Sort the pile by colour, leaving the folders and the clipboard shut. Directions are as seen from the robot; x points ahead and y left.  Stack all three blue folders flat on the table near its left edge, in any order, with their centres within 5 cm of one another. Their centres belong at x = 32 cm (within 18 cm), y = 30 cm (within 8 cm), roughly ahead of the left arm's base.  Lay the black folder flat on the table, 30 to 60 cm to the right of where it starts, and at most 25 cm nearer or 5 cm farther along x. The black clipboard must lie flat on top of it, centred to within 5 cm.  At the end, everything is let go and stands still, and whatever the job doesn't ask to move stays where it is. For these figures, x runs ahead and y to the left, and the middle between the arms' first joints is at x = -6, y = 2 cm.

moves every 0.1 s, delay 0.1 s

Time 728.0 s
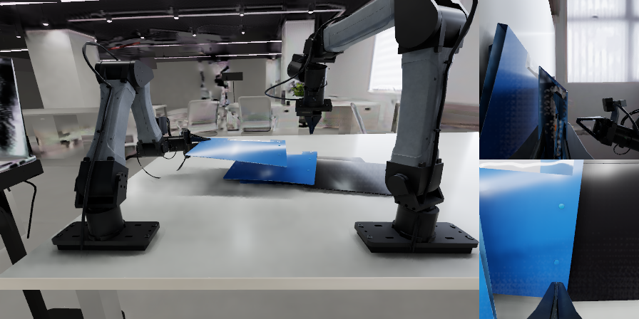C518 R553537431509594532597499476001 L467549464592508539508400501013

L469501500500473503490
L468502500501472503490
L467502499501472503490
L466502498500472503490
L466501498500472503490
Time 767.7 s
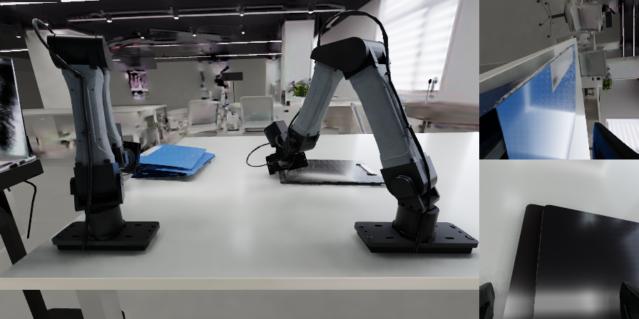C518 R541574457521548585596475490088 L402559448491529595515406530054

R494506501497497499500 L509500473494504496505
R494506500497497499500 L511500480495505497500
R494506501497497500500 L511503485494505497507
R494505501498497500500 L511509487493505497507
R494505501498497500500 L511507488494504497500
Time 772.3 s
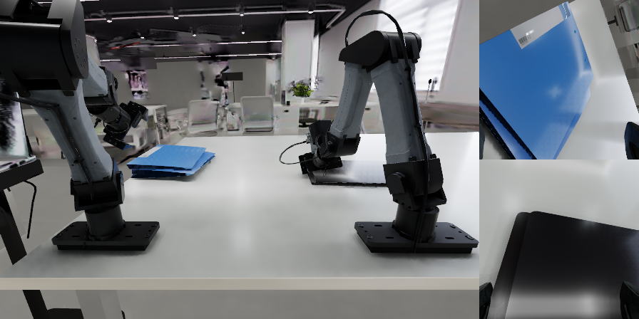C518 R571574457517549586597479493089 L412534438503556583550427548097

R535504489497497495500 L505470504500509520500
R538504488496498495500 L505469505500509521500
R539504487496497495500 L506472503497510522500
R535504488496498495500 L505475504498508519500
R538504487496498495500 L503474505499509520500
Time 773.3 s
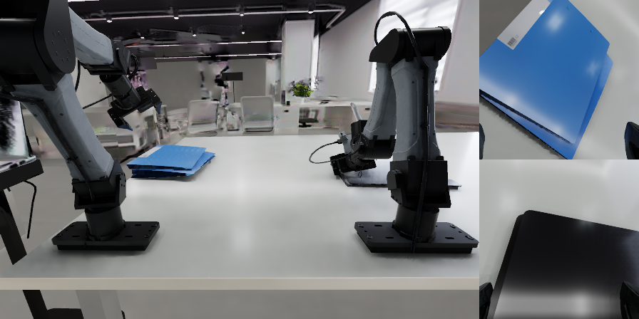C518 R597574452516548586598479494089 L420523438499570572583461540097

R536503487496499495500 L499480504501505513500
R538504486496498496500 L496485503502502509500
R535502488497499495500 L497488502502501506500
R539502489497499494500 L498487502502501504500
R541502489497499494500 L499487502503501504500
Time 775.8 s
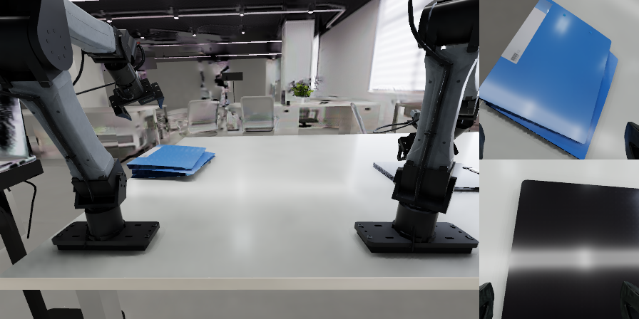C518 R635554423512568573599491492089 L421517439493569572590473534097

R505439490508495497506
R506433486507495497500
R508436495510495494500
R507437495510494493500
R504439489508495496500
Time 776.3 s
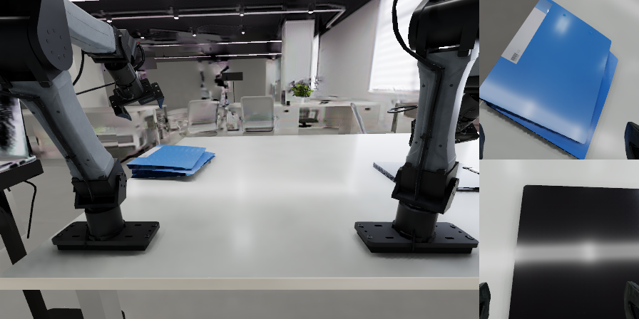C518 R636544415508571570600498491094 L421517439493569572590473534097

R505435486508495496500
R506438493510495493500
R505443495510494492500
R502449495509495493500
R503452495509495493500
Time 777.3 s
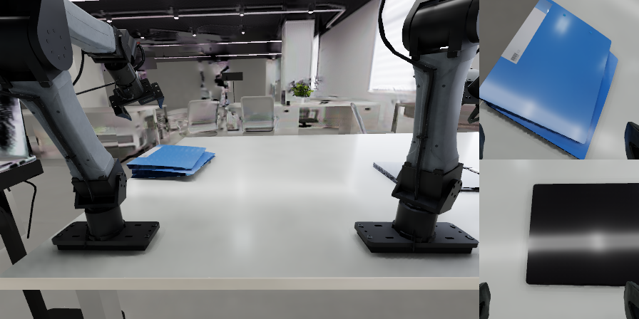C518 R637525403502575566600505491094 L421517439493569572590473534097

R502468501508496495500
R502468502508497494500
R502470503508497494500
R501473505508497494500
R501475505508497494500
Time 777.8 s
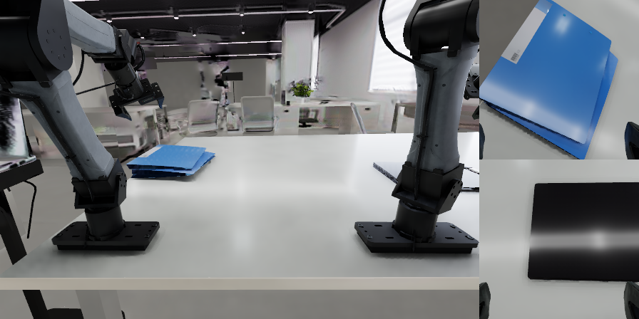C518 R638523402501575566600505492094 L421517439493569572590473534097

R501476506509497495500
R501476506508497495500
R501476506508497495500
R499480505507498496500
R498487503505498497500
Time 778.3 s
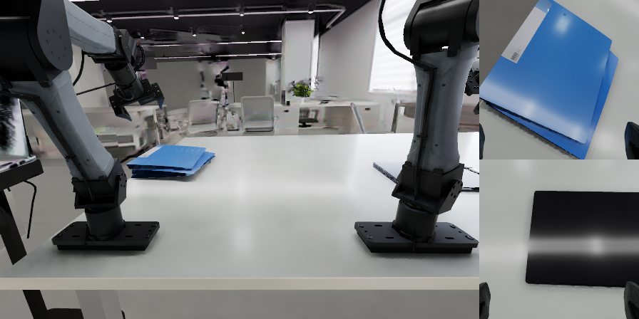C518 R638520403502573569600503494094 L421517439493569572590473534097

R498491501503499498500
R499492500502500497500
R500495500
R500498499
hold
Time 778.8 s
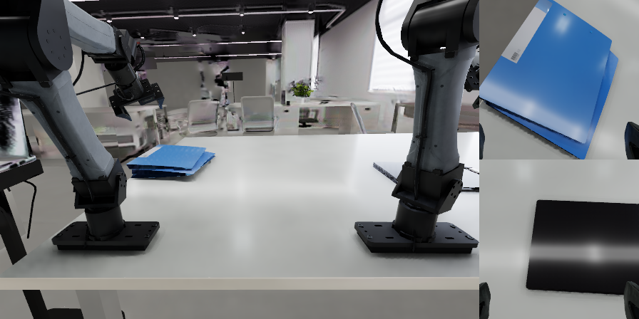C518 R638517403503570572600501495094 L421517439493569572590473534097

hold
hold
hold
hold
hold
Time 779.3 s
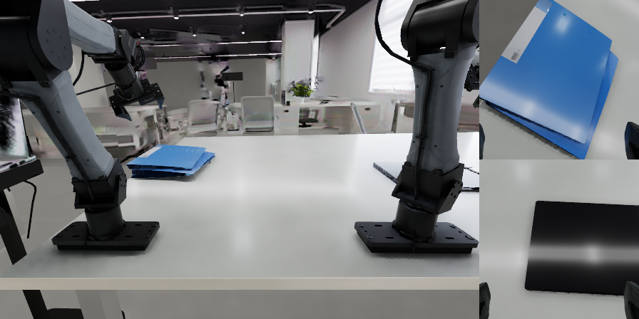C518 R638517403503570572600500495094 L421517439493569572590473534097

hold
R500502499
hold
hold
hold
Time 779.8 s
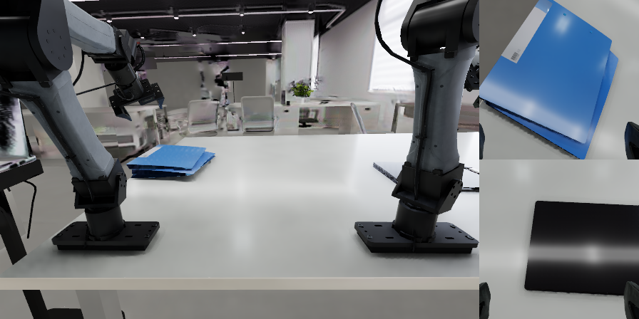C518 R638516403503570572600500495094 L421517439493569572590473534097

hold
hold
hold
hold
hold
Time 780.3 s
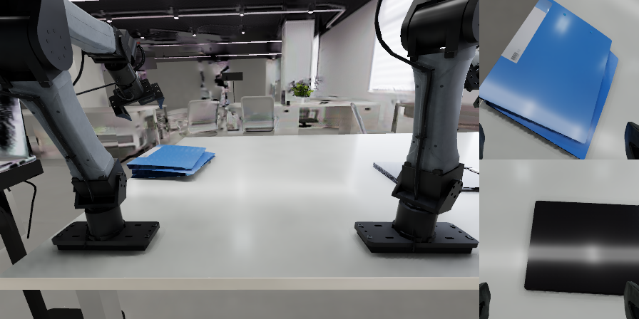C518 R638517403503570572600500495094 L421517439493569572590473534097

done
